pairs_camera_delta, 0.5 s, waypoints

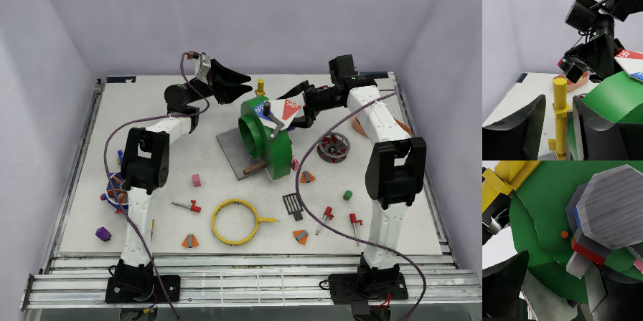R 110 -135 935, -86 14 48, 30 92 26, 63. L 14 -221 950, 93 -27 -25, 11 86 -50, 31. Camera 971, -2 -51 -86

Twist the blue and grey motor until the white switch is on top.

R: position x=+21 y=-11 z=+15 rotation rx=+1.6 ry=+1.9 rz=-0.2 grip=+1 | L: position x=+0 y=+0 z=+0 rotation rx=-0.1 ry=+0.2 rz=+0.4 grip=+1
